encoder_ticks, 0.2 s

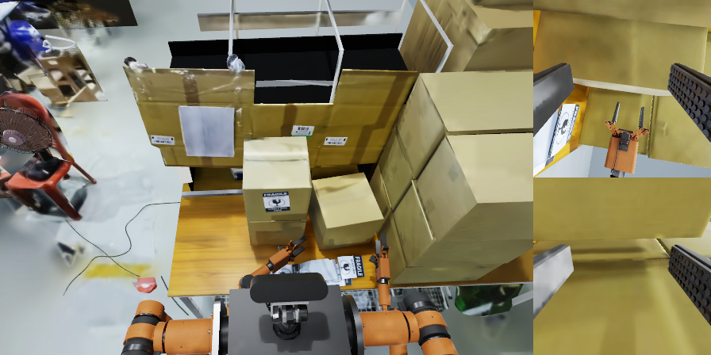R joints 71 -82 -75 -88 -5 -21 -72, 437 -466 166, 99 -16 5, -5 -1 100, 73. L joints -71 -111 125 -96 -45 27 -22, 431 -130 149, 57 -81 -11, 14 -4 99, 73. Camera -146 42 1503, 57 -1 -82, -4 -100 -1
2861,1120,1193,1042,1995,1811,1227,73,1239,782,3471,958,1539,2350,1802,73

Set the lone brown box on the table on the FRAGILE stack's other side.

2883,1136,1190,1061,1994,1827,1234,73,1206,816,3531,1021,1450,2231,1865,72
